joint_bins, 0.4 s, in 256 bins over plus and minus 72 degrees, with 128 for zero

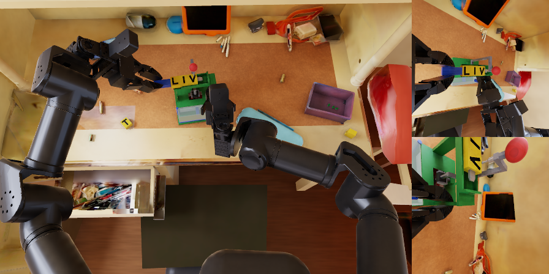R joints -64 -21 83 -89 -87 10 -62, 618 23 89, 88 9 -47, 11 -99 1, 7. L joints -71 40 -51 -69 14 28 -82, 596 191 181, 8 -67 -74, -99 -12 0, 20. Camera 150 58 974, 33 -1 -94, -2 -100 0

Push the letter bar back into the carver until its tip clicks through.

128 129 128 129 128 128 128 0 128 128 128 128 128 128 128 0
